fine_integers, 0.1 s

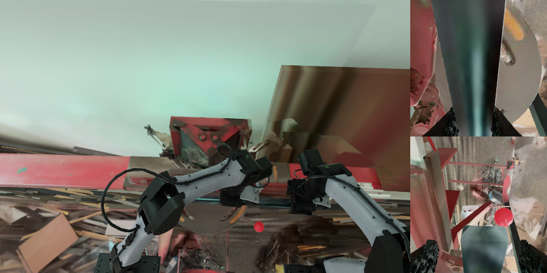R 224 -235 84, 3 17 -99, -100 0 -3, 66. L 220 -4 93, 0 18 -98, -100 -1 -1, 28. Camera -90 46 922, 57 3 -82, 6 -100 0
22442,-23464,8363,-21262,21106,1421,6575,22047,-393,9277,-21338,21115,1900,2767

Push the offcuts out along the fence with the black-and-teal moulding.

21443,-23322,7973,-21445,21364,1977,6490,21963,-583,9372,-21435,21132,1861,0
